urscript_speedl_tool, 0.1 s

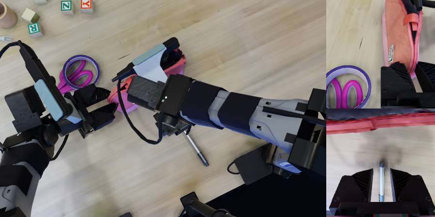R 42 746 55, 6 99 -11, 83 1 56, 33. L -121 700 115, 74 47 48, 55 -2 -84, 23. Camera 764, 0 99 12, 100 0 0

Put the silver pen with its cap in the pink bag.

speedl(in_tool([-0.006, -0.002, -0.002, 0.00, 0.02, -0.01]), a=5) # right
rq_move(165) # right
speedl(in_tool([0.000, 0.000, 0.000, 0.00, 0.00, 0.00]), a=5) # left
rq_move(255) # left
